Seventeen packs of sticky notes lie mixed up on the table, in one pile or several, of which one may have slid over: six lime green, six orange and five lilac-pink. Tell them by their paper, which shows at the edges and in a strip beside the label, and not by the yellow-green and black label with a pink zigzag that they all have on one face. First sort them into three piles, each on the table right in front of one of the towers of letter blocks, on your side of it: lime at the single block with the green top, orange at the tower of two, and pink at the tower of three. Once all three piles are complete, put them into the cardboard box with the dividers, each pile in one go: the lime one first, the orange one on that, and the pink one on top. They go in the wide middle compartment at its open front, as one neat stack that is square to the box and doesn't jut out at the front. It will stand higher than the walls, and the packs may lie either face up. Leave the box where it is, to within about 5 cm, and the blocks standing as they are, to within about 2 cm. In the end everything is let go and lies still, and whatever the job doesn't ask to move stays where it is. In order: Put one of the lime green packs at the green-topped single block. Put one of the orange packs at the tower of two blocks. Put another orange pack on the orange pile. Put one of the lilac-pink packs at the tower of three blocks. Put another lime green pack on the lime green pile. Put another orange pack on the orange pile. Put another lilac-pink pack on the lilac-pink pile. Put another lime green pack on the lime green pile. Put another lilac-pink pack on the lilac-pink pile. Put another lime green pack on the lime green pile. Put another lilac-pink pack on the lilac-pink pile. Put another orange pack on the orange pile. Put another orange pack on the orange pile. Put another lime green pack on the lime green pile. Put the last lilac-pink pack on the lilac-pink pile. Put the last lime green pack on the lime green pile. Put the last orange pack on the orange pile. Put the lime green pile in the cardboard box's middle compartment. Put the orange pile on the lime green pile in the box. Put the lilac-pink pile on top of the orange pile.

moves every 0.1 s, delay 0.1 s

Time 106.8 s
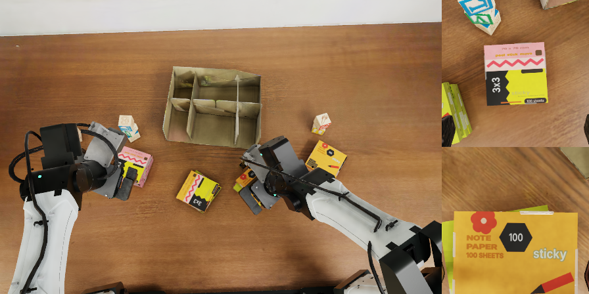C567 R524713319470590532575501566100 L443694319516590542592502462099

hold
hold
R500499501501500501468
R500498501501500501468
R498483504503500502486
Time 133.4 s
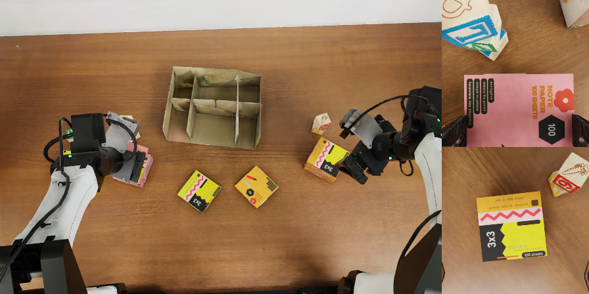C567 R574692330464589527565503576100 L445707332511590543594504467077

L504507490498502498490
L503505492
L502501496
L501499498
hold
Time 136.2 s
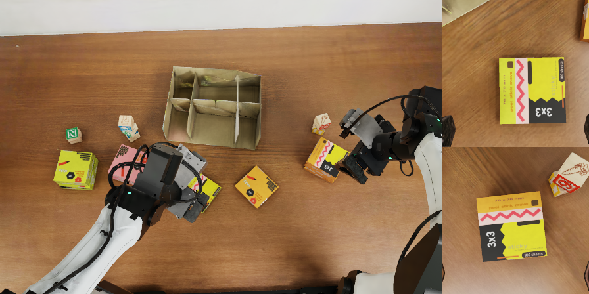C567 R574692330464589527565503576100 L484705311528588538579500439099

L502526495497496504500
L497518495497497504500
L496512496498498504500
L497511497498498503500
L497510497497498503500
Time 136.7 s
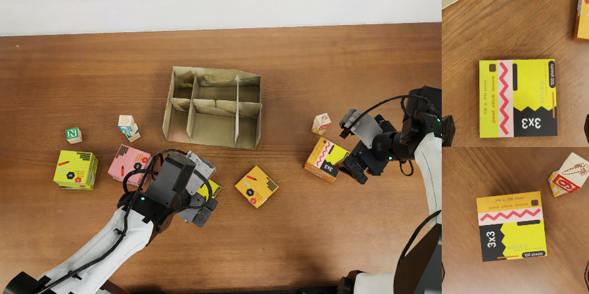C567 R574692330464589527565503576100 L486710311528588538580501440099

L497510497497498503500
L498508497498499503500
L498505497
L499503498
L499502499
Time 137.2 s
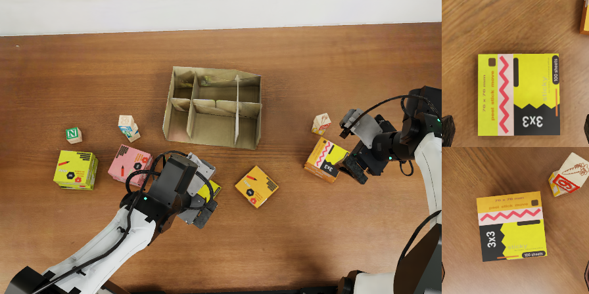C567 R574692330464589527565503576100 L486712310525589537581502441099

hold
hold
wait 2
L502510501498500501500
L504521503496500502500
L507524507498500501500
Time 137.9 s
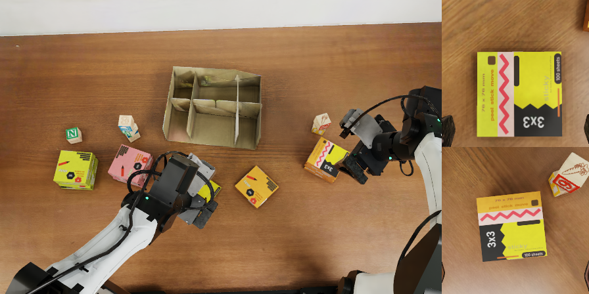C567 R574692330464589527565503576100 L486714310524590535581501441099

L508519511
L507509511502500499500
L506502509503500499500
L505497508503500498500
L503497505
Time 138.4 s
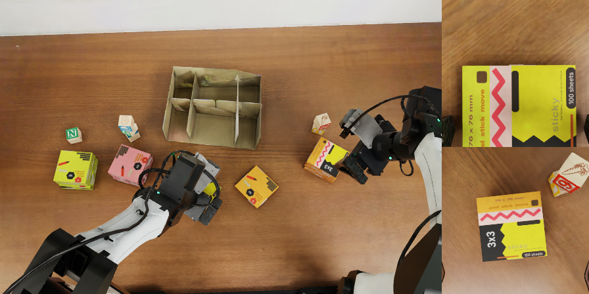C567 R574692330464589527565503576100 L489720313524590536580502441099

L502498504
L502498504
L502497504
L502497504
L502497504
L501497503
L501497503
L501497503
L501498503
L501498503
L501498502
L501498502
L501498502
L501498502
L501498502
L501498502
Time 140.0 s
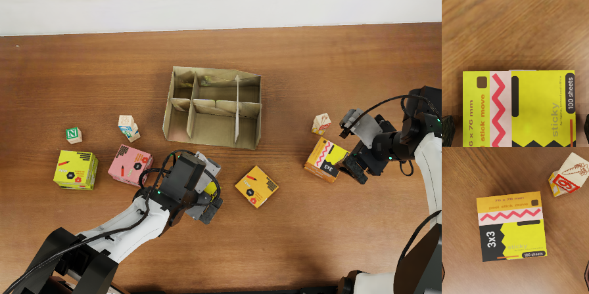C567 R574692330464589527565503576100 L489720314525590536580502441100

hold
hold
hold
hold
R491502492 L500501499500500501468
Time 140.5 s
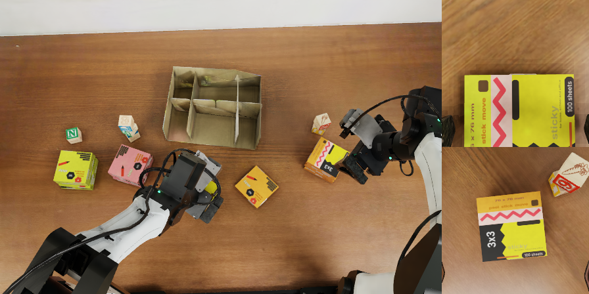C567 R574692330464589527565503576100 L489720314525590537580502441100

R481503485499501500500 L500501499500500501468
R466510472498504500500 L502483505503500498485
R453513464498506500500 L506464511506500496491
R447520463497509500500 L498443515509498495491
R446526466495512499500 L489427519512496494491
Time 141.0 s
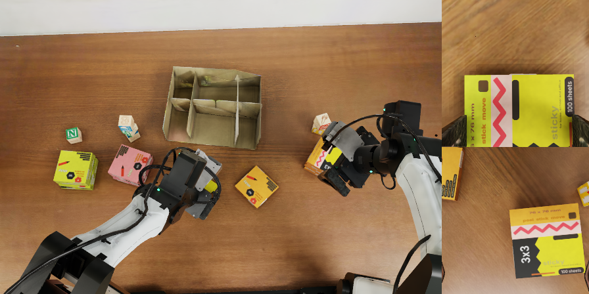C567 R560695322464589529565502576100 L489713315525589537581502441077

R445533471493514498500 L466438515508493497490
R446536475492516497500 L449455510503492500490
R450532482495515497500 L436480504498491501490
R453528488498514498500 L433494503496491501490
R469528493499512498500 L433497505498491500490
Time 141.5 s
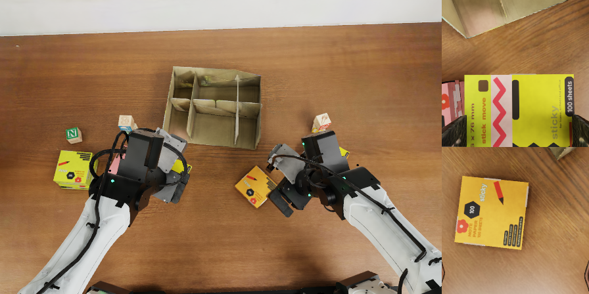C567 R534705316464589529567503574100 L469699319518589542590503456077

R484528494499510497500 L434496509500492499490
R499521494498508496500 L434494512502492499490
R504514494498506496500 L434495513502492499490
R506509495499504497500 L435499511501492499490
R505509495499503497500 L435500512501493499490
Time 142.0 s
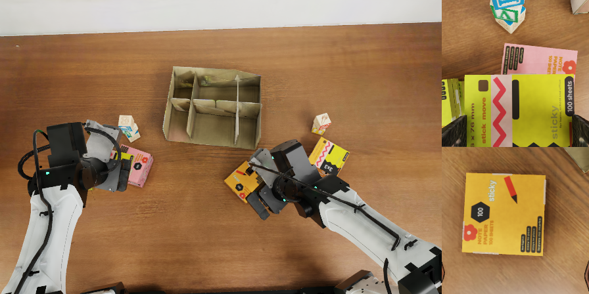C567 R527710316466588532573503569100 L437698324507590543598503479077

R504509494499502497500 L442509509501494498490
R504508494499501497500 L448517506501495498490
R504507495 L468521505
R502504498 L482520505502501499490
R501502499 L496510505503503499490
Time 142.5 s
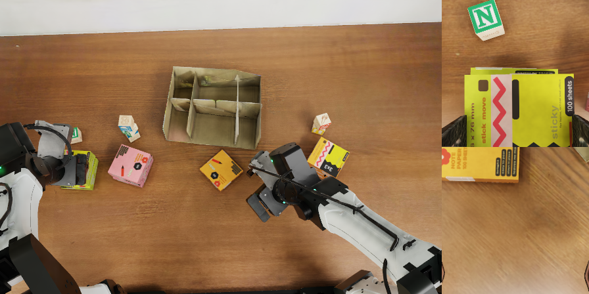C567 R528712314469590532574502567100 L412705327501590543600503493077

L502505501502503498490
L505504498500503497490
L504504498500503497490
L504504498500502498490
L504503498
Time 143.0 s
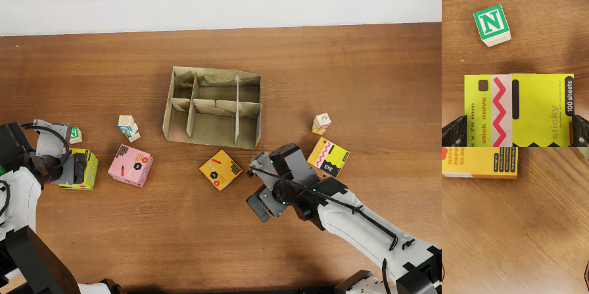C567 R528712314469590532574501567100 L411706328501590544600503492077

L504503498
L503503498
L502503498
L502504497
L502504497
